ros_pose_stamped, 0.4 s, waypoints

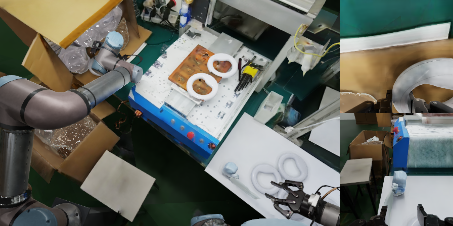R 351 -461 133, 26 74 -62, 94 -34 -1, 49. L 827 455 33, 25 47 -85, -88 47 0, 26. Camera 186 -100 994, 39 11 -91, 28 -96 0
right_pose: {position: {x: 0.3509, y: -0.4614, z: 0.1326}, orientation: {x: -0.736, y: -0.516, z: -0.357, w: 0.254}}
right_gripper: {position: 0.0494}
left_pose: {position: {x: 0.8267, y: 0.4547, z: 0.0334}, orientation: {x: -0.496, y: 0.824, z: 0.141, w: 0.234}}
left_gripper: {position: 0.0261}

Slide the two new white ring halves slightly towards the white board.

right_pose: {position: {x: 0.3509, y: -0.4604, z: 0.1317}, orientation: {x: -0.736, y: -0.514, z: -0.360, w: 0.255}}
right_gripper: {position: 0.0493}
left_pose: {position: {x: 0.8270, y: 0.4478, z: 0.0334}, orientation: {x: -0.496, y: 0.824, z: 0.141, w: 0.233}}
left_gripper: {position: 0.0000}
